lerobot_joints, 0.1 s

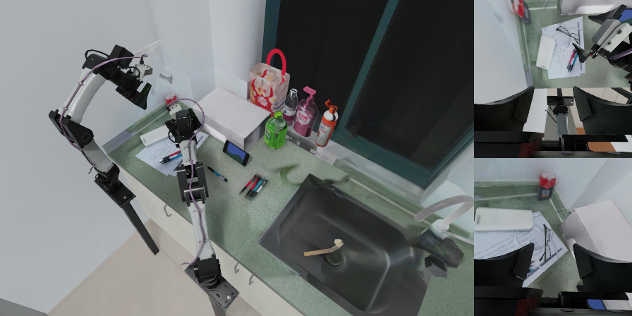R joints 53 144 125 -1 -3 -20, 419 254 324, 51 79 -35, 86 -42 31, 87. L joints 11 85 111 -87 4 10, 275 357 507, 50 2 -87, 0 -100 -3, 87. Camera -149 -566 1312, 46 40 -79, 65 -76 0
{"right_j1.pos": 53.4, "right_j2.pos": 144.2, "right_j3.pos": 124.5, "right_j4.pos": -0.9, "right_j5.pos": -3.4, "right_j6.pos": -20.3, "right_grip.pos": 100, "left_j1.pos": 10.8, "left_j2.pos": 84.8, "left_j3.pos": 110.8, "left_j4.pos": -86.6, "left_j5.pos": 4.0, "left_j6.pos": 10.0, "left_grip.pos": 100}

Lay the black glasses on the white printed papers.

{"right_j1.pos": 50.8, "right_j2.pos": 133.5, "right_j3.pos": 120.4, "right_j4.pos": -8.0, "right_j5.pos": -3.3, "right_j6.pos": -17.0, "right_grip.pos": 100, "left_j1.pos": 10.8, "left_j2.pos": 84.8, "left_j3.pos": 110.8, "left_j4.pos": -86.6, "left_j5.pos": 4.0, "left_j6.pos": 10.0, "left_grip.pos": 100}
